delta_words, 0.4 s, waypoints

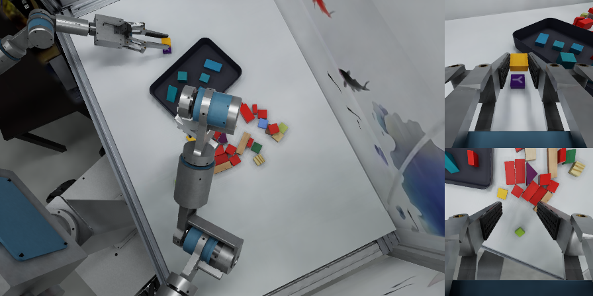R -63 928 173, 0 100 -1, 82 0 -58, 55. L -194 1028 524, 86 50 8, 9 0 -100, 27. Camera 1096, 0 99 16, 100 0 0

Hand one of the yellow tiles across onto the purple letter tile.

R left 42 down 107 away 38 cw 16 open 1 L left 1 down 2 away 2 tipaway 0 close 27
